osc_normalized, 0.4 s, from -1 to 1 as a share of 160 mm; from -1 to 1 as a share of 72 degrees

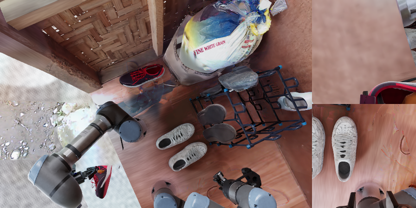R 271 -151 414, -16 -3 -99, 15 -99 0, 40. L -312 83 -67, 97 -2 -23, 21 -33 92, 12. Camera 143 207 1368, 3 7 -100, 90 -43 0

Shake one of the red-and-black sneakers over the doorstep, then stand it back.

[0.000, 0.000, 0.000, 0.000, 0.000, 0.000, 0.08, 0.031, -0.211, -0.397, -0.167, -0.015, 0.080, 0.99]
